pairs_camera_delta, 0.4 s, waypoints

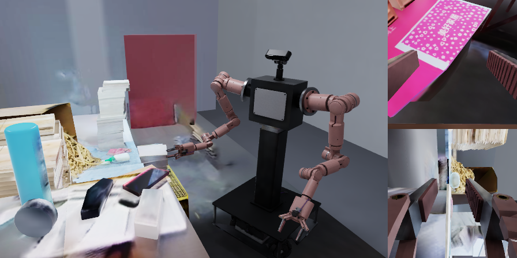R -175 168 1992, -88 17 -45, -1 -94 -33, 36. L 429 493 1337, -52 81 -26, -70 -23 67, 81. Base. Camera 851, 0 -94 -34

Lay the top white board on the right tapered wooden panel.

R: position x=-7 y=+0 z=-3 rotation rx=+0.1 ry=+0.1 rz=+0.3 grip=-1 | L: rotation rx=+0.1 ry=+0.1 rz=+0.0 | base forward=+0 left=+0 turn_left=+0.0
